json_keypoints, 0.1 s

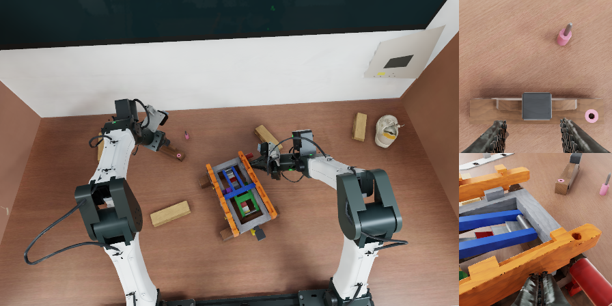R 424 -59 104, 16 92 -35, 98 -18 0, 0. L 553 269 108, 44 -26 -86, -51 -86 -1, 39. Camera 57 43 865, 48 -3 -88, -7 -100 -1
{"right": {"points": [404.8, -170.0, 146.1, 414.7, -57.6, 103.9, 434.3, -61.2, 103.9]}, "left": {"points": [500.1, 299.4, 211.4, 538.2, 243.6, 108.0, 568.2, 293.9, 108.5]}}

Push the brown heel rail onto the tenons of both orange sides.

{"left": {"points": [499.8, 298.8, 210.2, 537.2, 242.6, 106.5, 568.0, 294.4, 107.0]}}
